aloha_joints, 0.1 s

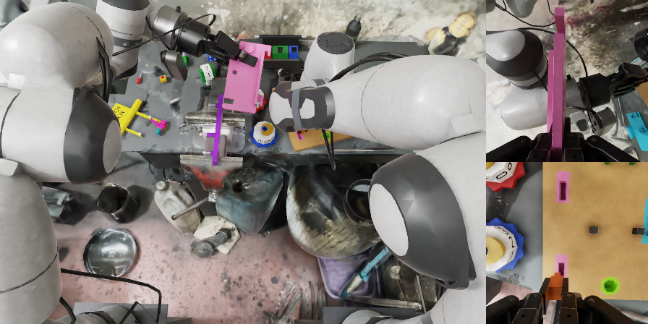R joints 29 21 -14 -127 10 148 -11, 543 -168 72, 3 1 -100, 30 -95 0, 17. L joints -12 40 10 -87 -79 76 -125, 586 -15 296, -37 -92 -12, 30 0 -95, 9. Camera 72 -2 922, 39 0 -92, 2 -100 1
[-0.207, 0.704, 0.182, -1.514, -1.387, 1.327, -2.180, 0.10, 0.503, 0.368, -0.247, -2.212, 0.169, 2.586, -0.193, 0.19]

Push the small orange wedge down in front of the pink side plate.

[-0.207, 0.704, 0.182, -1.514, -1.387, 1.327, -2.180, 0.00, 0.512, 0.364, -0.260, -2.214, 0.147, 2.561, -0.169, 0.00]
